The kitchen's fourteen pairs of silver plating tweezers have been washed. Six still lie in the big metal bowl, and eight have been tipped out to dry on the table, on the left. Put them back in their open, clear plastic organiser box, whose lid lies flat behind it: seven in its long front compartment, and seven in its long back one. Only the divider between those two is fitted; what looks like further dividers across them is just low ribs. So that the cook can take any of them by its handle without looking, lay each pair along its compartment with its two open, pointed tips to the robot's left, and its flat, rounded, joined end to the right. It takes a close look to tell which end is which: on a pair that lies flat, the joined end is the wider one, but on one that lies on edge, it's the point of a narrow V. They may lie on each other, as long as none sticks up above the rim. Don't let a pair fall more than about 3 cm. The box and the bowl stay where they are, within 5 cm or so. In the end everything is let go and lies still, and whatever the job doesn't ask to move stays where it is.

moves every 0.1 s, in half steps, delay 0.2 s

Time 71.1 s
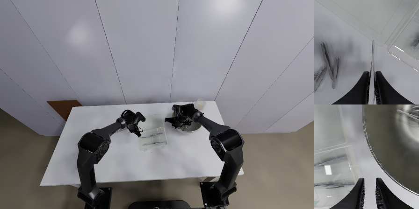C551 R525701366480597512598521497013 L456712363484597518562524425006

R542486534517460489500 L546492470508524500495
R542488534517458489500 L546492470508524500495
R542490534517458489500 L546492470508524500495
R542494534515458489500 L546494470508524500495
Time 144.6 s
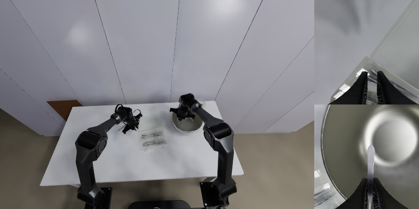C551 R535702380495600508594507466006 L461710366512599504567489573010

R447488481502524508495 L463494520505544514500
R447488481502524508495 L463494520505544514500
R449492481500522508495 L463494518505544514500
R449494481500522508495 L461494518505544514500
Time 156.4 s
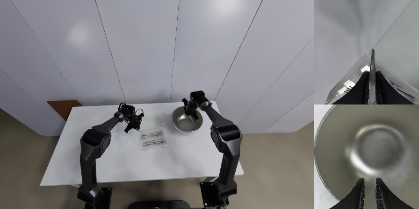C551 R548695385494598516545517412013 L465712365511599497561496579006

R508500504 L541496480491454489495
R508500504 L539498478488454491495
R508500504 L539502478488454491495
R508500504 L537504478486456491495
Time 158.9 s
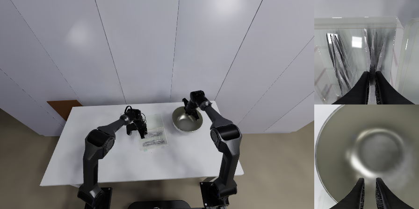C551 R549695386496598517547517413013 L479715359525597492486511598006

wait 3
L502506498
L502512498
L502516498
L500514498
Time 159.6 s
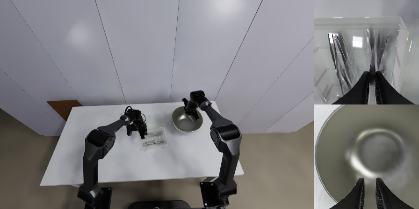C551 R549695386496598517547517413013 L479716359525596492486512598006

L500516496
L502516496498500502495
L502518496
L502518496
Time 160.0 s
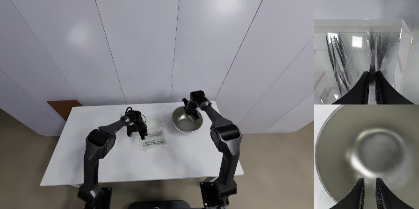C551 R549695386496598517547517413013 L479718359525596492485512598006

L500518498
L500518498
L500518498
L500518498
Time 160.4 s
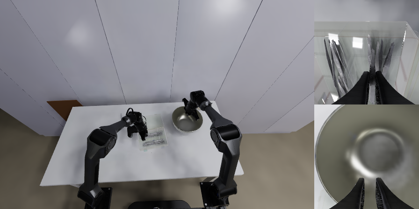C551 R549695386496598517547517413013 L479721358525597491485513598006

L500518498
L500512498
L500508498
hold
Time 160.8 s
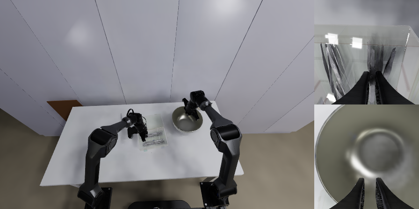C551 R549695386496598517547517413013 L479723358525597491484513598006

hold
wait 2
L500502498500502500514
L500500498500500500508
hold
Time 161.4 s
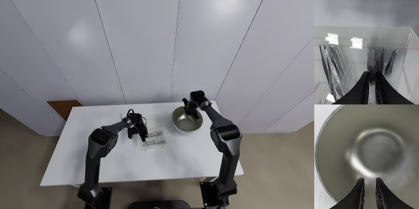C551 R549695386496598517547517413013 L479724358525597491484513598008

hold
hold
hold
hold
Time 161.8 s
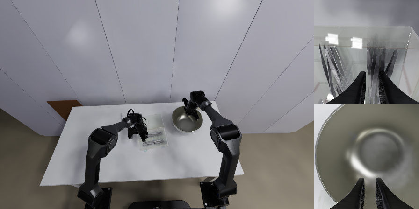C551 R549695386496598517547517413013 L480724358525597492484513598014

L500490502
L500478504
L500458508
L499440510502502500500
L491436518508514500500
L481440523514526501500
L462452534520536501500
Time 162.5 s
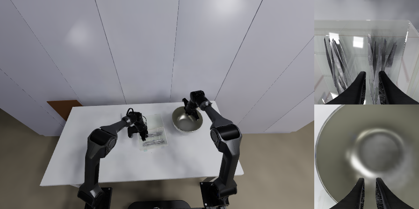C551 R549695386496598517547517413013 L480720358525596491485513598014

L450458543522540503500
L439464551522538505500
L435468553522538507500
L435472551520538507500
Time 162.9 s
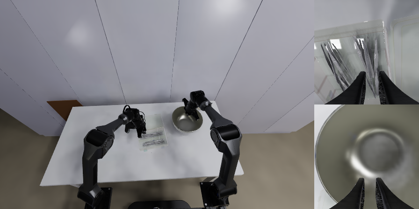C551 R549695386496598517547517413013 L476714362525597494503505600014

L435476551520540507500
L435478551518540509500
L433484550518540509500
L433490550515540511500
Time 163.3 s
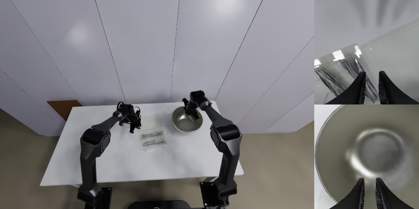C551 R549695386496598517547517413013 L466711370522598499524495597014

L433494550515540513500
L433494548515540513500
L431494548515540513500
L431496548513540513500
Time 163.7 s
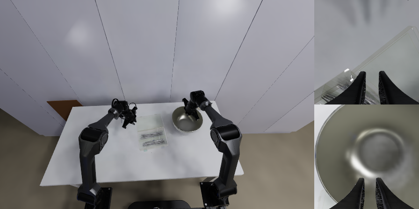C551 R549695386496598517547517413013 L457710377518598504545488589014

L431498550513540515500
L431498548513540515500
L431500548513542517500
L431500548513542517500
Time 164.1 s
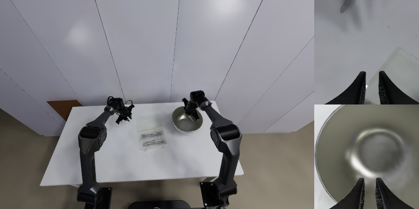C551 R549695386496598517547517413013 L447711385515599507563485576014

L431502548511542517500
L436504545511540517500
L440506539509536515500
L450504531507528512500
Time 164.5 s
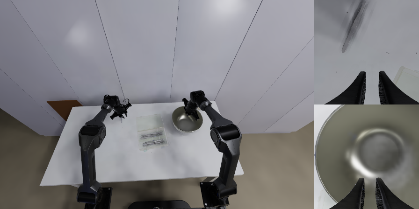C551 R549695386496598517547517413013 L437712392510599511580486558014

L458504528505528512500
L465504522505526512500
L469504520505526512500
L471502516503522510500
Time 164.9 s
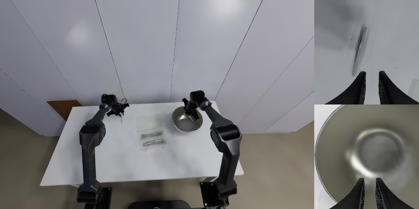C551 R549695386496598517547517413013 L431715397507599513590488543014

L477496513504514508500
L477498511502512506500
L479500511502516508500
L479504511502518508500
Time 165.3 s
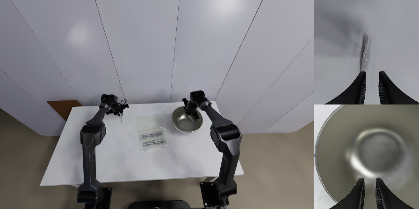C551 R549695386496598517547517413013 L429717399505599513594491532014

L479502509502516508500
L482502507502512508500
L484496507502508506500
L486492507502504504500
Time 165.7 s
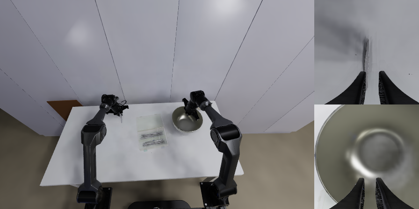C551 R549695386496598517547517413013 L428718400504599512597493524014

L488492505
L488490505
L488492505
L486492505
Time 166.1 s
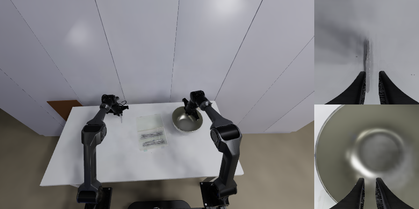C551 R549695386496598517547517413013 L428719400503599513598494521014

L488492505
L488492505
L488490505
L488490505
L488490505
L488490505
L488492505
L488492503
L492496502
L494496502
L496496502
